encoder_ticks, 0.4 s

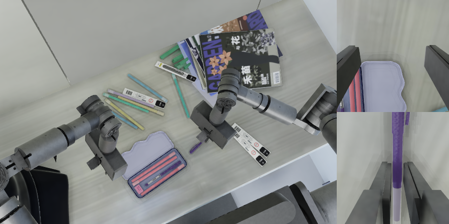R joints 142 -81 -136 -86 55 111 -56, 360 -119 14, -6 17 -98, 94 34 0, 9. L joints -21 78 34 -95 72 -73 6, 386 234 143, -4 23 -97, 98 20 1, 47. Camera 55 158 1535, 28 -12 -95, -40 -91 0
3668,1128,504,1071,2669,3310,1416,9,1811,2939,2440,964,2863,1212,2116,47

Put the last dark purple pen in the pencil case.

3704,1079,524,1058,2677,3370,1476,2,1811,2939,2440,964,2863,1212,2116,47
